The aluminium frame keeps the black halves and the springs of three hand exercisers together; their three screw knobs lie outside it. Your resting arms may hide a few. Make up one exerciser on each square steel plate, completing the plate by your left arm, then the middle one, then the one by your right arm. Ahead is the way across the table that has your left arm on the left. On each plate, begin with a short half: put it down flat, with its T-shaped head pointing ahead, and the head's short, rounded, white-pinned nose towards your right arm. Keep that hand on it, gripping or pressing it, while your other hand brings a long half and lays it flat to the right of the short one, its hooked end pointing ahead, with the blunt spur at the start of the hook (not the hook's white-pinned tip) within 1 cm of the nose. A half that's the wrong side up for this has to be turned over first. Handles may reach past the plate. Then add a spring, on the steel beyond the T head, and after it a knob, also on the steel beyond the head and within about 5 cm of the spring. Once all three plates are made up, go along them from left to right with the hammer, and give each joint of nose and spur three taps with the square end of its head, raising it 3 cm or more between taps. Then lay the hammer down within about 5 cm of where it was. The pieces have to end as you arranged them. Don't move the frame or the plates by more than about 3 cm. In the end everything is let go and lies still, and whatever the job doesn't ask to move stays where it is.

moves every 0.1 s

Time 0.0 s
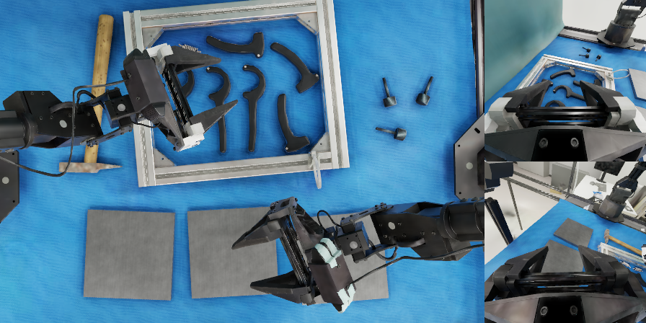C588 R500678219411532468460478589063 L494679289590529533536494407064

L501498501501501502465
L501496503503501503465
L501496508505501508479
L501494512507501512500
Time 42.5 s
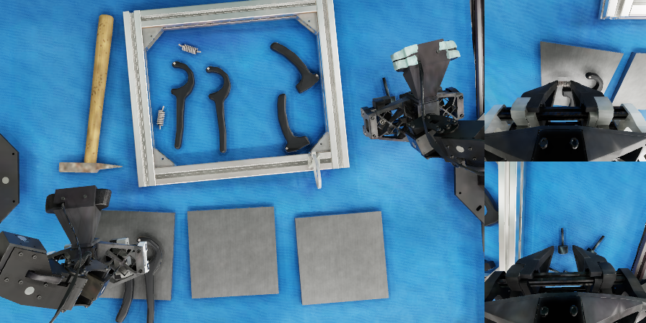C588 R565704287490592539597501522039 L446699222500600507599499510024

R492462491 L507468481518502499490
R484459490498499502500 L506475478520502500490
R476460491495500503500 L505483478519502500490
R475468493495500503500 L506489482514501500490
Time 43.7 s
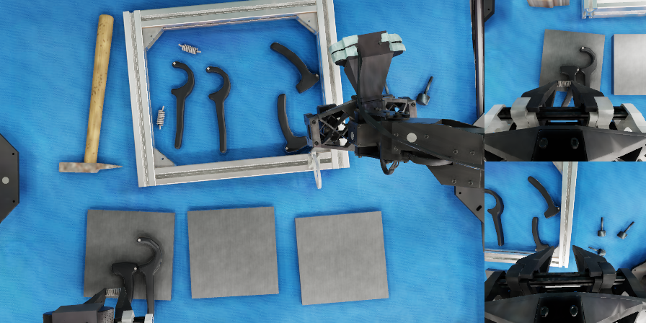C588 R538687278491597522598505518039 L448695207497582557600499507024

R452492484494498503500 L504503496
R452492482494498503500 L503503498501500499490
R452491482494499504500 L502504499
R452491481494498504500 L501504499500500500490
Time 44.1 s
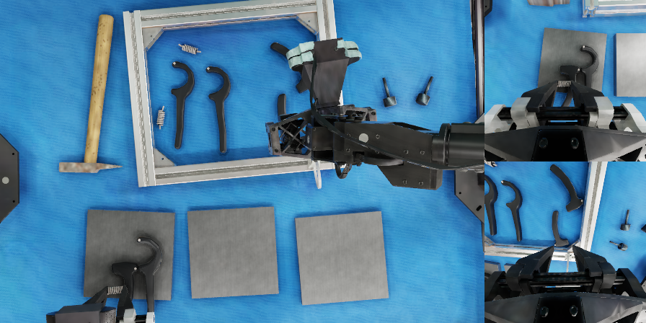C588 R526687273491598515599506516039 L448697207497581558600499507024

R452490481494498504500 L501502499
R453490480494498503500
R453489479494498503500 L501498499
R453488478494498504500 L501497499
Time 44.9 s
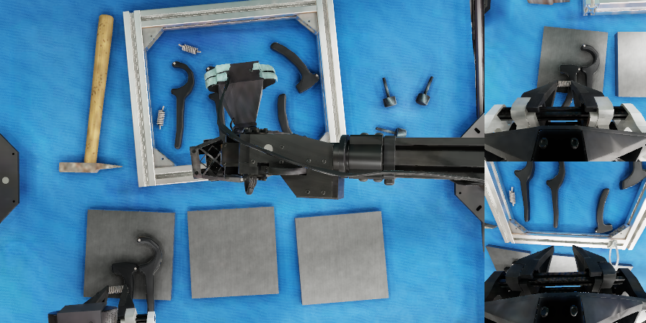C588 R498687261491600500599509513039 L448698207496581559600500507024

R456484472494499504500 L501498499
R457484470494499504500 L501498499
R458484469493499505500 L501498499
R459483468493499505500 L501498499
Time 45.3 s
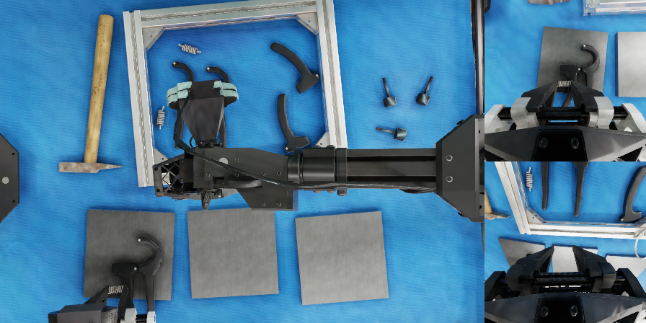C588 R485687252491599492599509511039 L448698207496581558600500507024

R461481466493500505500 L501498499
R462482464493499505500 L501498499
R464480464494499505500
R466480460493499505500
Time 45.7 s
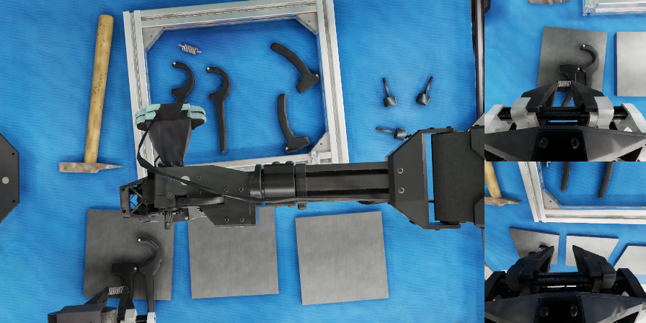C588 R474687243491598485599510508039 L448698207497581558600499507024

R469480458493499504500
R472480461493499505500
R477486465493498505500
R481489469493499505500
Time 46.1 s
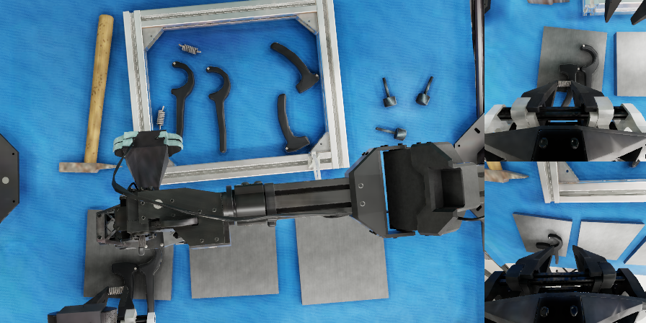C588 R467689232491597478599510506039 L448698207497581558600499507024

R486489476495499505500
R491490482497499504500
R494491486498498504500
R495488489498498505500
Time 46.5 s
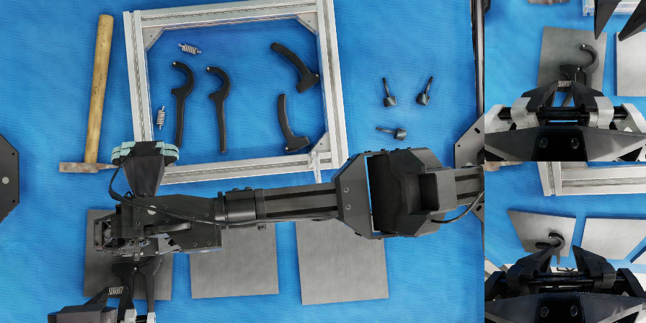C588 R465693229492596475599509505039 L448698207497581558600499507024

R495487489499498505500
R497489489499498503500
R498489488499498503500
R497489488499498503500
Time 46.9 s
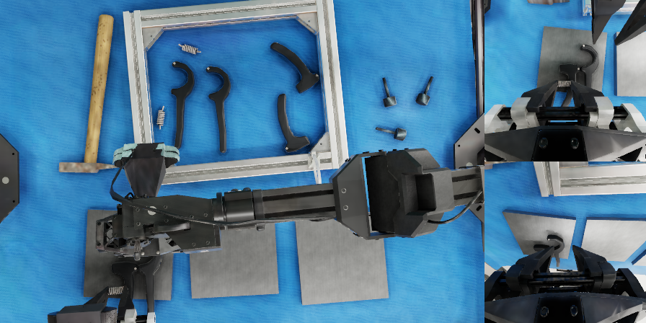C588 R465695228493596474600508505039 L448698207497581558600499507024

R497489488499498503500
R497489488500498503500
R496487488499499504500
R496484488499499504500
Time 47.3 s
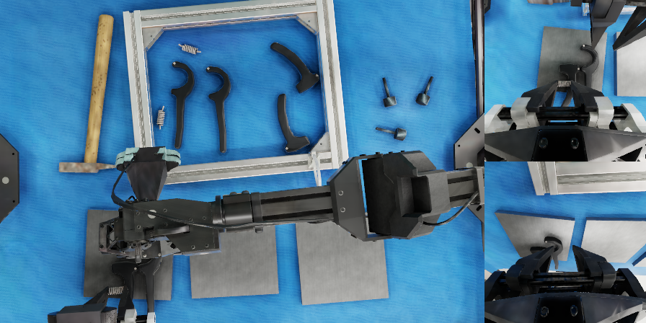C588 R466698227495597475600507505039 L448698207497581558600499507024

R496483490499498505500
R496482491499498505500
R496481491499498505500
R495478491499498505500
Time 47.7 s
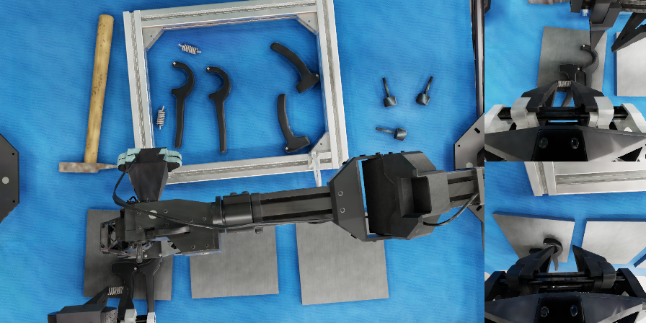C588 R466699227495597474600506505039 L448698207497581558600499507024

R495477491499498505500
R495478492500498505500
R495480494500499504500
R496485498500499503500
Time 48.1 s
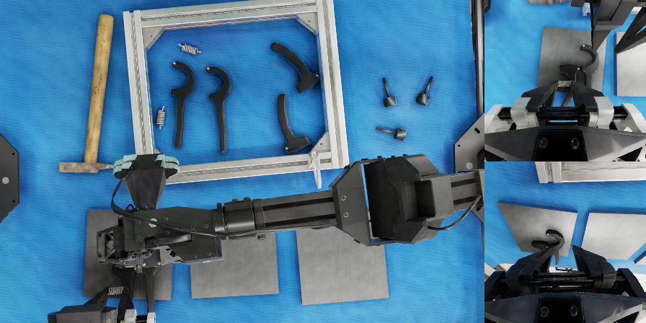C588 R465695224493596474599509507039 L448698207497581558600499507024

R498494501
R499498502
R499499502
R500500502
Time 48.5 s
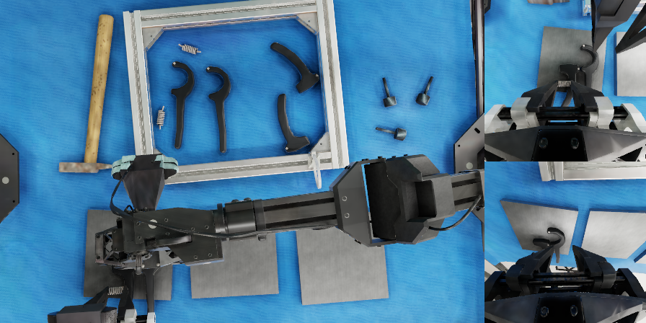C588 R465694224492596474599510507039 L448698207497581558600499507024

R500500502
hold
R500502501
R501502501
R501502500
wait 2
R500502501
R501511498 L501500500500500504490
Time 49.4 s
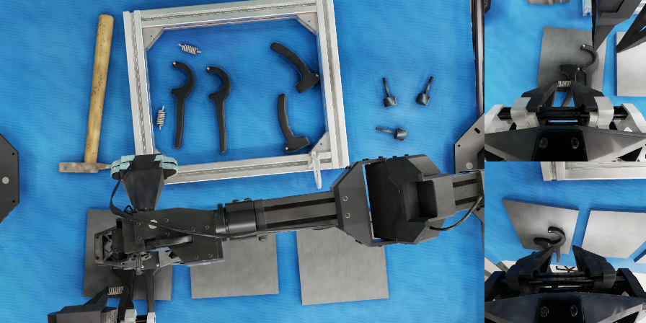C588 R465694224492596474599511507039 L448697207496581558600500507024

R502518497500501498500 L501501500500500507490
R503522496 L502502500501500508490
R503523496 L501504503502500508490
R504523495500500497500 L501504502501499507490
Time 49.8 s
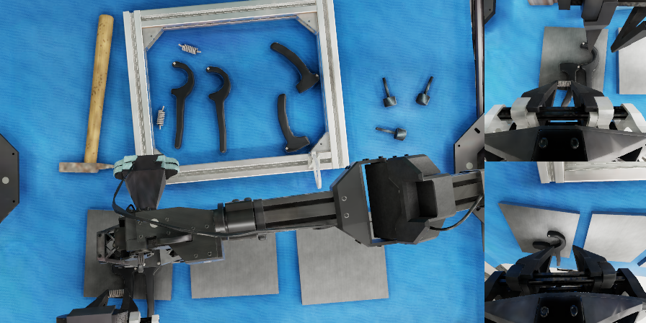C588 R464697224491596474599511506039 L448697206491581558600507506024

R504522495500500497500 L501504502501499506490
R505522495500500496500 L501504502501499505490
R503521494500500497500 L500505503501500504490
R501519493500500499500 L500507503
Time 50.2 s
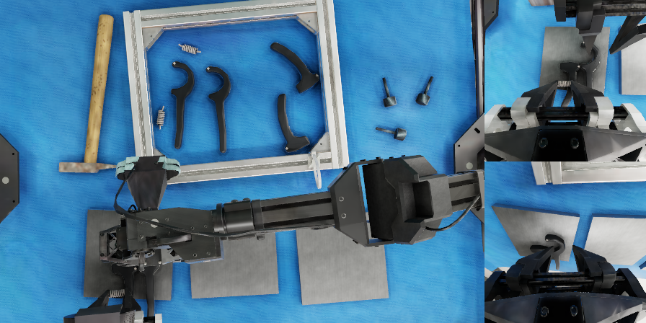C588 R465700224491596474599510506039 L449697206487581557599512506024

R499516491 L499508504
R499516492 L500507504
R501514494 L500506504
R501510495 L499506504
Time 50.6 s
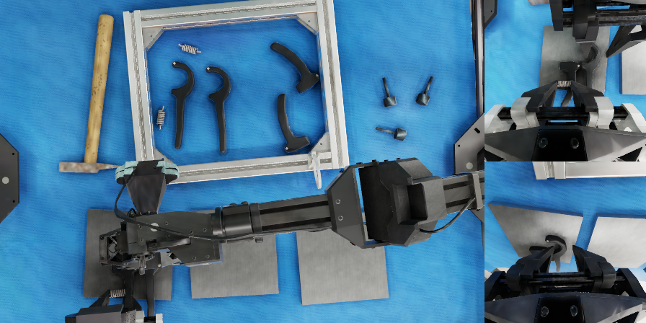C588 R464702222491596474599511506039 L449698206487581557599512506024

R502509496 L499505504
R501508497 L499504504
R502509497 L499503504
R502509497 L500503503
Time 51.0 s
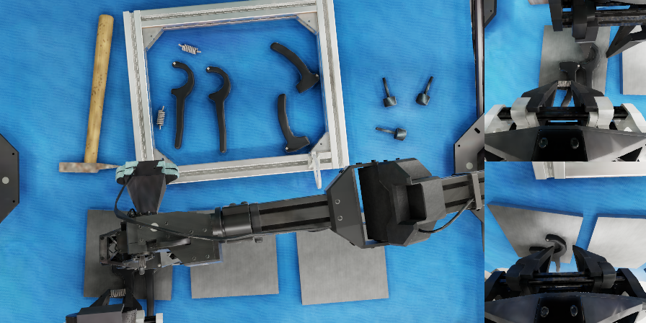C588 R464703222491596474599511506039 L449698206487581557599512506024

R501507497 L500503503
R501505497 L500503503
R500502499 L500503503
L500503503
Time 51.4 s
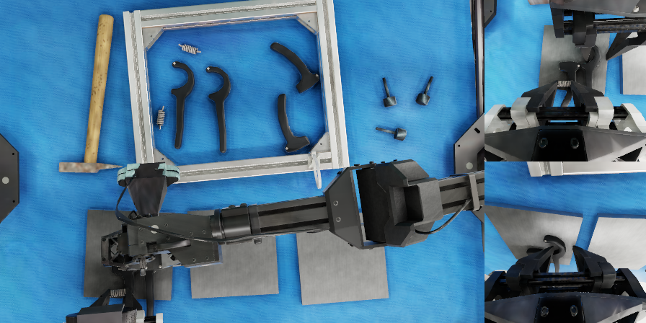C588 R464705221492596474599510506039 L449698206487581557599512506024

L499504503
L500503504
L499503503
L500503503
R500490501500500501500 L500503503
R499480503 L499503503
R500468506500500502506 L499504504
R498456509500500504506 L500503503
R503461518503500503500 L501497500500499500490
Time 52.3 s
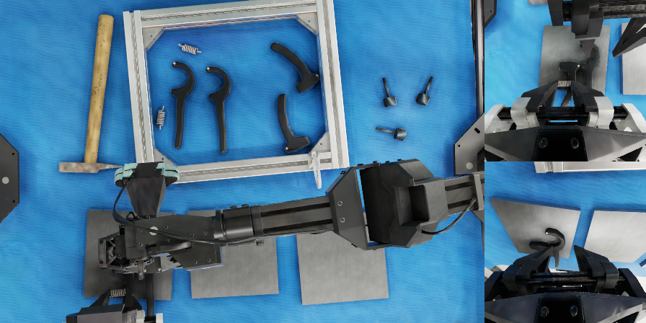C588 R465699221493596474599510507044 L449698206487581557599512506024

R510474528506499502500 L502491497499500499490
R516486539507500501500 L500488499
R518492545507500501500 L499486501498500499490
R519494545506500501500 L499484500497500499490
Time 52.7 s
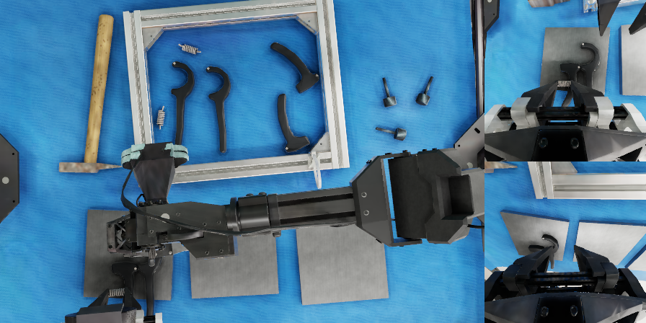C588 R470694232492598481599510509044 L449697206486581557599513506024

R521495544507500501500 L499487503493499498490
R524495542507500501500 L499491506490499497490
R526496540507499501500 L499493507488499496490
R518496529504499501500 L499494504492499496490
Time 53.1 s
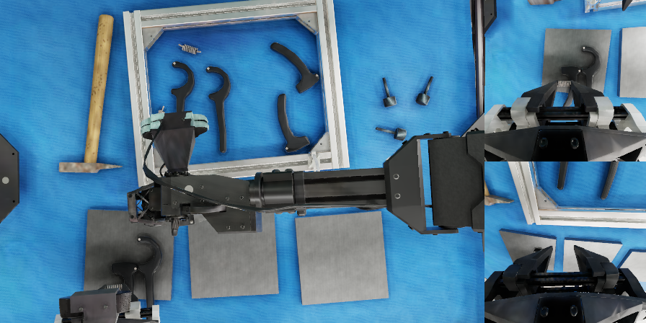C588 R477694244491599488599510511044 L448695209488586549599511506024

R521497529504499500500 L499495506491499496490
R527498531505499500500 L498496509489500496490
R531497535507499500500 L499496512487499496490
R522498528505500501500 L499496509490499497490
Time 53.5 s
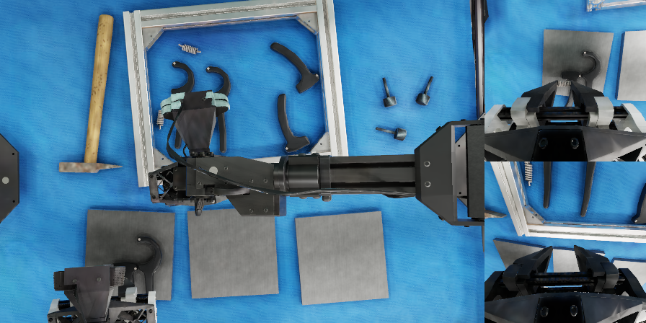C588 R484694251492599493599509512044 L447695212490591540599509505024

R524499526505500500500 L499497509490499497490
R530500527505499500500 L497497510489500496490
R535500530506499500500 L498497513487499495490
R526500524505499500500 L499497509491499497490
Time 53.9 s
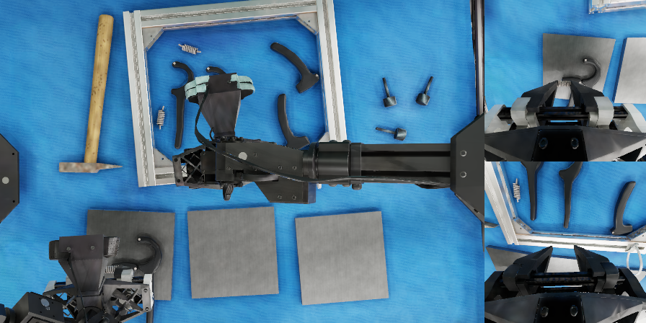C588 R493694259491600499599509514044 L447695217494596526600505506024

R528501523505499499500 L499498508490499497490
R534502523505499499500 L498499508489499497490
R540502526506499499500 L499498511487498496490
R529502521505499499500 L499498507491498497490
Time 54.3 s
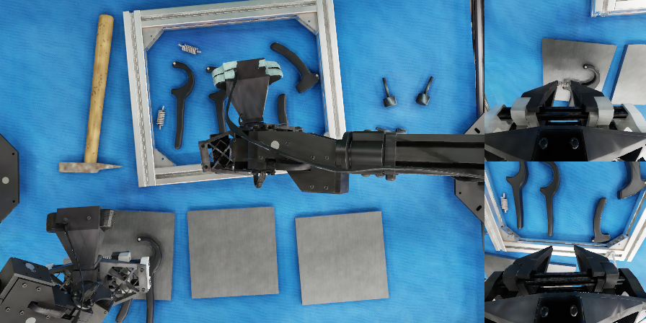C588 R503693266490599505598509515044 L446695221496599514600503507024

R531503519505499499500 L499501504492499497490
R537505519505499498500 L498506503492500497490
R543505522506499498500 L499507504491499497490
R532505518504500498500 L500505503493499498490
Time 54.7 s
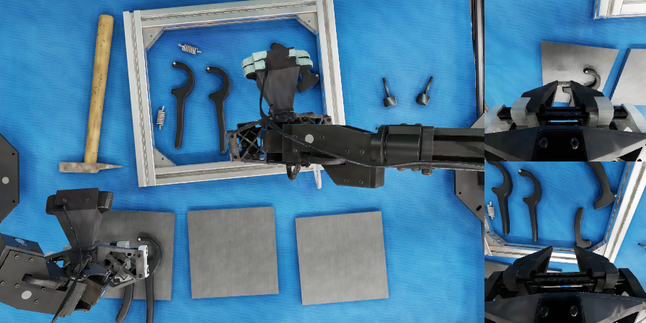C588 R513693271490599510598508517044 L446697223499600505600501507024

R533504516505499498500 L499505501496499499490
R539505515505499498500 L498506499
R545506517506499498500 L498508499499500501490
R534506515504500498500 L498506499
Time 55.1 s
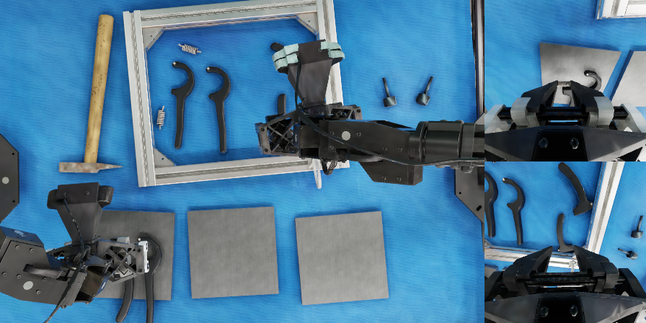C588 R523693275490598516598507519044 L446699224499600503600501507024

R535507513505500497500 L498507500
R541507512505500497500 L498509499
R547507512506500497500 L498510499
R536507510504500497500 L498508499
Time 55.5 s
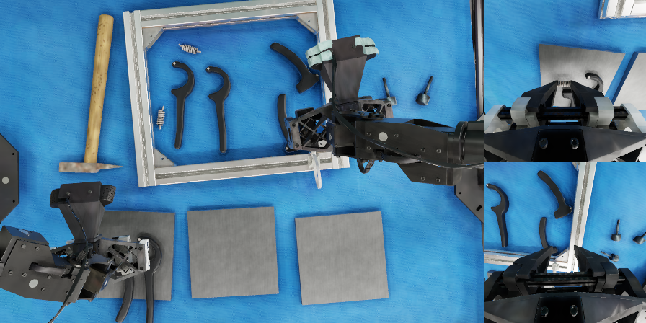C588 R534693278490597521598506521044 L446701224499600503600501508024

R537508510504500497500 L500503499
R543509510505500496500 L500501498499500499490
R549508510506500496500 L501500498
R536508508504499496500 L501500498
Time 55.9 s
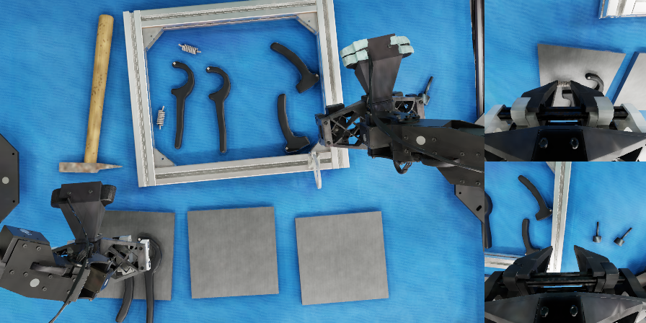C588 R545693280490596527598505522044 L446702224499600502600500508024

R537509507504499496500
R544509506505499496500
R548509506506500496500
R535509505504500495500
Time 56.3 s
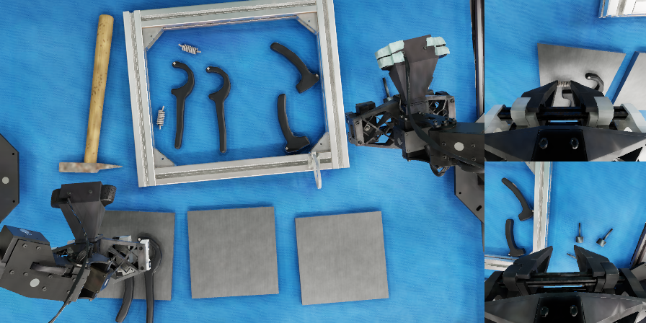C588 R556692282489594533597504523044 L446702223500600502600500508024

R529513504503499495500
R529517503503499495500
R529518503504500495500
R524516502503500495500
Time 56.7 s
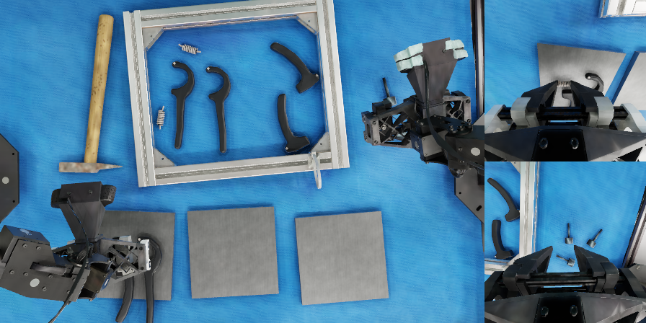C588 R563695283490592537597502522044 L446702223500600502600500508024

R519516501502499494500
R516517499501498494500
R515518499500499494500
R514516499500499494500
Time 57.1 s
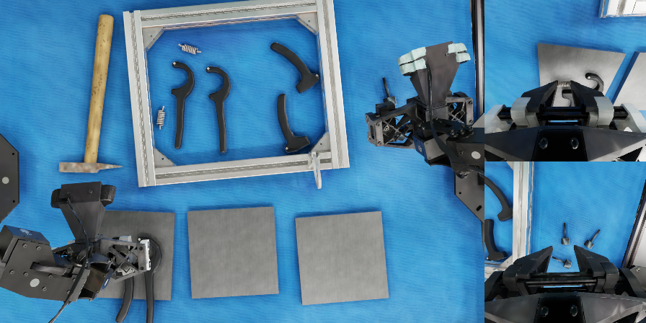C588 R564697284490592538597501523044 L446702223500600502600500508024

R511514501500499495500
R508513503500499497500
R507513504500499498500
R509512504500500497500
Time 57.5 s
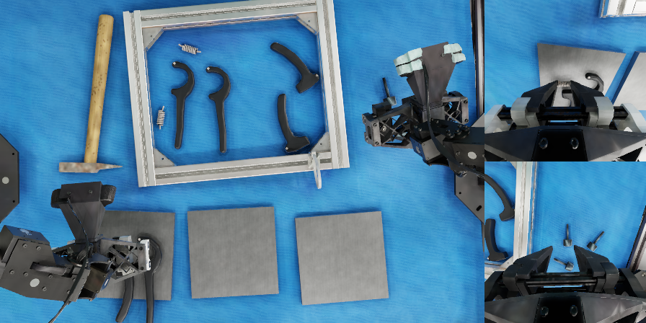C588 R563699284487592538597503524044 L446702223500600502600500508024

R512511503500501496500
R513510502500501495500
R514510501500501494500
R513510501500501495500
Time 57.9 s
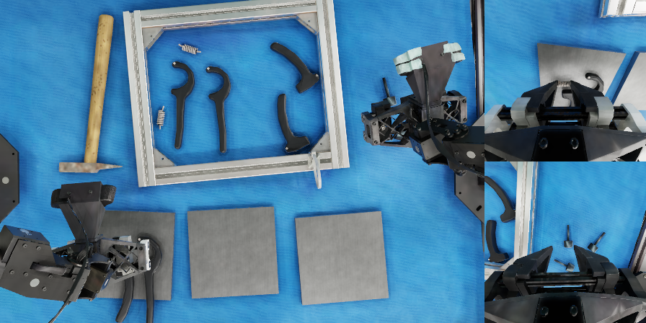C588 R563699285487591538597503524044 L446702223500600502600500508024

R513510501499500495500
R510507501499500496500
R507504500
R504502500
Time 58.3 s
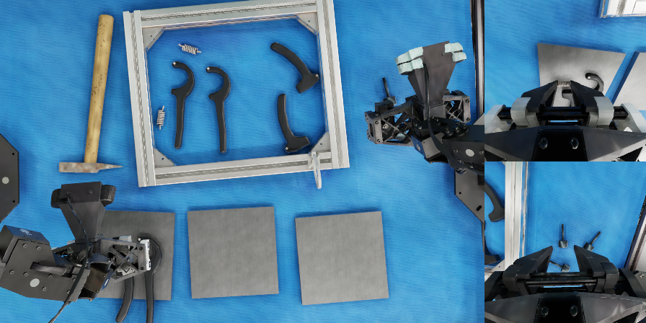C588 R565701285490592538597501523044 L446702223500600502600500508024

R502501499
R501501500
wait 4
L500501501
L500502501
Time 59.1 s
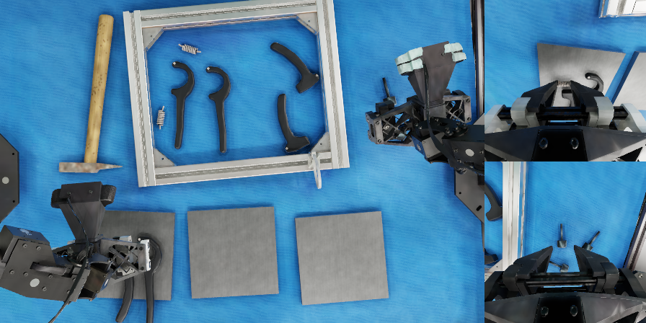C588 R566701285491592538597500524044 L446702223500600502600500508024

L500502500
L499503500
L498503501
L498502501
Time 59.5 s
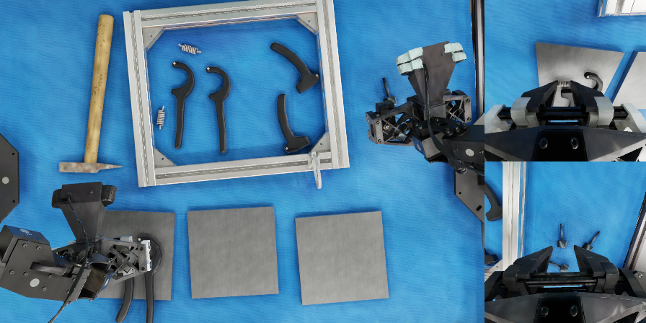C588 R566701285491592538597500524044 L446702223501600501600499508024

L498502501501500501535
L498503501501500501535
L498502501500500501528
L498502501500500501508
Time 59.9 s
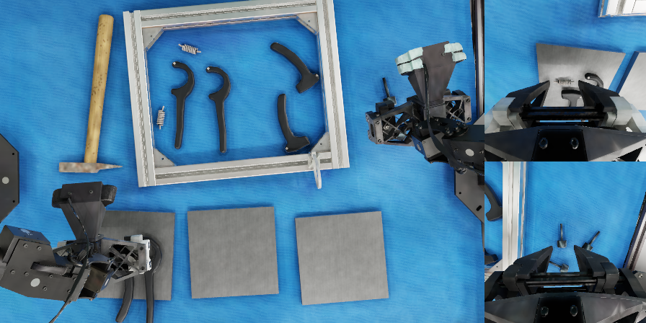C588 R566701285491592538597500524044 L446702223500600502600500508057

hold
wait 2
R499504501
R499508503
R498510503
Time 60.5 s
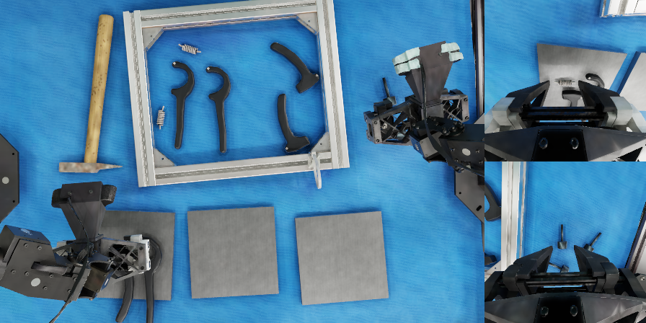C588 R565703285491592538597499524044 L446702223500600502600500508057

R499509503
R499508503
R499508503
R499508503
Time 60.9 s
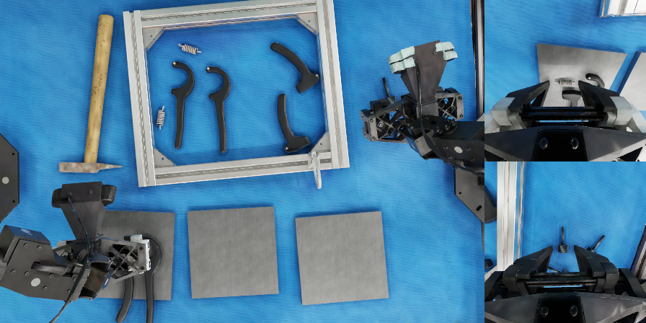C588 R565706287491592538597499524044 L446702223500600502600500507057

R500506502
R500503501
hold
hold
